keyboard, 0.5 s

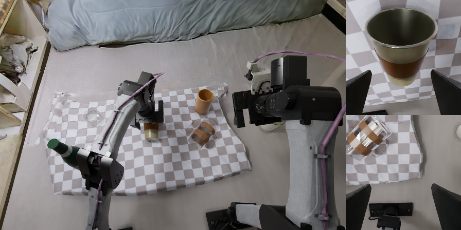R 245 498 265, -6 88 48, 99 -2 15, 87. L -101 686 331, 8 99 14, 100 -9 4, 87. Camera 755, 0 87 49, 100 0 0

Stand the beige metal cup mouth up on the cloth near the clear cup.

L> d3 f36 w2
